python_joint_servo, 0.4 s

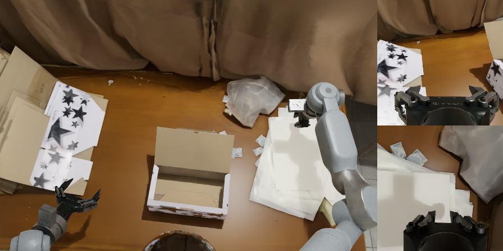R joints -9 50 -23 58 -29 -4 -77, 632 -392 69, 21 2 -98, 98 7 21, 31. L joints 128 -71 -74 -136 -27 30 30, 305 345 159, 79 -21 -57, -27 -96 -2, 102. Camera 8 -13 1321, 42 3 -91, 7 -100 0
right.servo_j([-0.155, 0.872, -0.401, 1.006, -0.507, -0.070, -1.347])
right.gripper.move(0.031)
left.servo_j([2.241, -1.246, -1.290, -2.368, -0.472, 0.516, 0.532])
left.gripper.move(0.102)

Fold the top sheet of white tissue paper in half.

right.servo_j([-0.150, 0.885, -0.408, 0.971, -0.509, -0.061, -1.328])
right.gripper.move(0.030)
